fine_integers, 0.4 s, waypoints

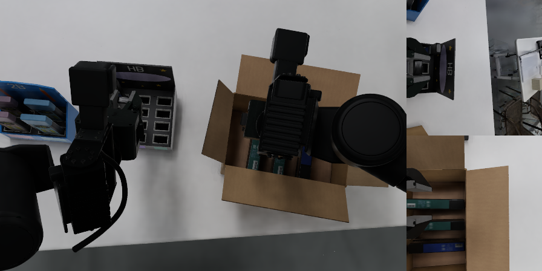R 500 -82 141, 19 -3 -98, -18 -98 0, 35. L 529 150 200, 71 -5 -70, -7 -100 0, 23. Camera 326 28 803, 24 -1 -97, 0 -100 0
50016,-8156,14085,31003,-2885,3031,3491,52859,14991,19965,28731,-1080,12015,2250

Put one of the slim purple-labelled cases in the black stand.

49841,-8168,12749,30984,-2803,2998,3434,53026,14908,18504,28727,-1080,12000,1004
